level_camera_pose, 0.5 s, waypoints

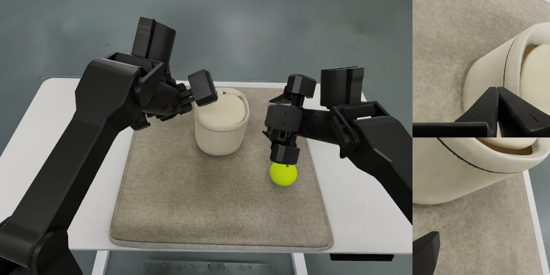R 165 432 345, -42 64 64, 18 -63 75, 70. L -45 398 347, 27 79 55, 91 -40 12, 0. Camera 576, 2 83 55, 100 -2 0
R541608336458564564518437575070 L489599337527579555591460512000

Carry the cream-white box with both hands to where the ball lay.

R539611341455563563508432573070 L487603338520582553590463524000
